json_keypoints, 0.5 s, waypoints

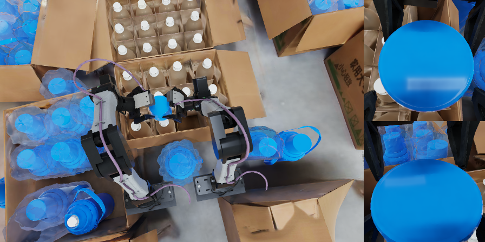R 353 17 536, 15 93 -35, 99 -17 -2, 88. L 359 81 555, 0 -70 -71, -100 -2 2, 89. Camera 83 -5 1397, 22 -4 -97, -18 -98 0
{"right": {"points": [334.6, -93.7, 577.4, 299.4, 26.4, 536.8, 406.0, 8.1, 534.4]}, "left": {"points": [358.9, 165.3, 640.3, 304.5, 80.1, 555.6, 413.7, 82.3, 553.8]}}

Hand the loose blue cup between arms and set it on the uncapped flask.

{"right": {"points": [334.7, -95.8, 576.2, 320.6, 20.9, 534.6, 386.7, 8.9, 533.0]}, "left": {"points": [353.8, 145.1, 635.9, 301.5, 59.2, 550.5, 411.0, 63.4, 549.6]}}
